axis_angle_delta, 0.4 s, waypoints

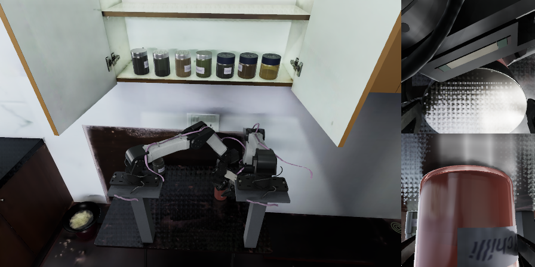R 284 -129 58, -9 81 -58, -99 -11 1, 78. L 284 -117 114, 1 0 -100, -95 31 -1, 89. Camera -650 -41 1141, 81 4 -58, 5 -100 0

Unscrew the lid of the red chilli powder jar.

right rotation: 0.08 0.69 -0.72 0.2; gripper: 3.6
left position: 0.0 -0.1 -0.3; rotation: -0.82 -0.52 0.23 0.3; gripper: 9.0
